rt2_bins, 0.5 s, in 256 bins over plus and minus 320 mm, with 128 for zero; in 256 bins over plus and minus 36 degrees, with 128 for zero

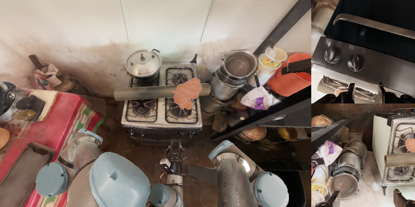R 369 -451 523, 48 1 -88, -1 100 1, 87. L 180 -99 77, 97 -7 -25, 0 96 -30, 43. Camera 76 0 861, 43 4 -90, 4 -100 -2

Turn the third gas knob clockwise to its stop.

0 128 128 128 128 128 128 1 128 125 124 127 124 129 138
